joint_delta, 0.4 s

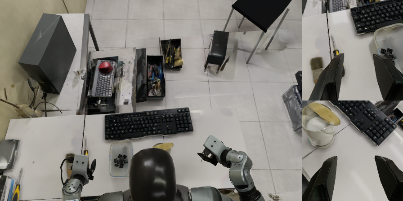R joints 8 -55 -44 -52 30 66 66, 193 -198 202, 48 50 -73, 75 -66 4, 50. L joints 25 38 65 -59 -58 74 -23, 177 255 177, 76 -13 -63, -22 -97 -6, 38. Camera -33 19 1085, 45 -2 -89, -5 -100 0

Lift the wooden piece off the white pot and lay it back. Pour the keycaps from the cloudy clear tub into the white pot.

R411426626497512510465499 L558545386497415396709499
